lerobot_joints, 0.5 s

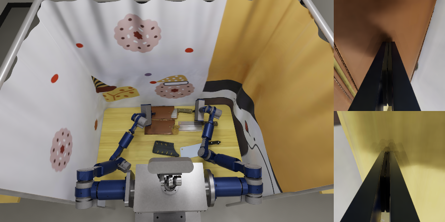R joints -61 113 118 -76 -17 72 72, 617 -224 20, 43 13 -89, -90 9 -42, 0. L joints -112 -106 119 -76 0 65 -117, 604 99 25, 50 -35 -79, 84 1 53, 0. Camera -112 21 1369, 48 -2 -88, -3 -100 1
{"right_j1.pos": -60.8, "right_j2.pos": 113.5, "right_j3.pos": 118.3, "right_j4.pos": -75.7, "right_j5.pos": -16.8, "right_j6.pos": 71.7, "right_j7.pos": 72.4, "right_grip.pos": 0, "left_j1.pos": -111.9, "left_j2.pos": -105.6, "left_j3.pos": 119.4, "left_j4.pos": -76.4, "left_j5.pos": 0.5, "left_j6.pos": 65.2, "left_j7.pos": -116.8, "left_grip.pos": 0}

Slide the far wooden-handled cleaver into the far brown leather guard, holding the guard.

{"right_j1.pos": -60.1, "right_j2.pos": 114.9, "right_j3.pos": 117.1, "right_j4.pos": -73.3, "right_j5.pos": -18.5, "right_j6.pos": 70.0, "right_j7.pos": 74.5, "right_grip.pos": 0, "left_j1.pos": -111.9, "left_j2.pos": -105.6, "left_j3.pos": 119.4, "left_j4.pos": -76.4, "left_j5.pos": 0.4, "left_j6.pos": 65.2, "left_j7.pos": -116.8, "left_grip.pos": 0}
